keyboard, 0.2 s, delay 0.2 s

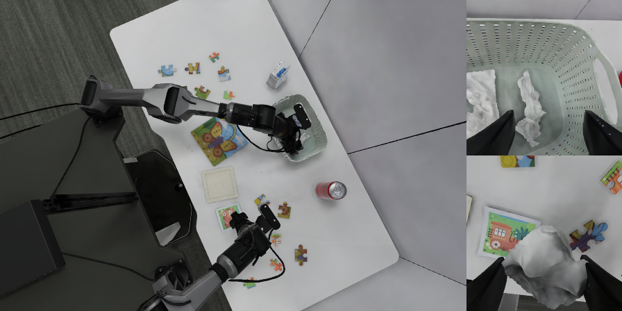R 45 921 -123, -2 100 -2, 59 -1 -81, 61. L 211 939 163, 58 81 -11, 23 -30 -93, 57. Camera 1032, 1 99 12, 100 -1 0

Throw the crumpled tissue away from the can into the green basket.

R> d2 r16 w5 i1 l1 x5 L> r16 l1
